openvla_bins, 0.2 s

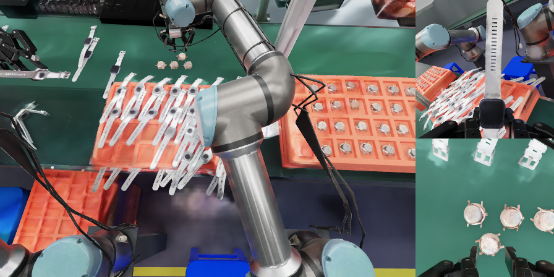R -116 -384 906, 2 35 94, -100 8 -1, 40. L -483 -190 606, 76 61 25, -65 71 25, 35. Camera 737, -1 -39 -92

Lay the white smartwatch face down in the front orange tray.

128 128 128 128 128 128 115 128 128 128 129 128 127 30
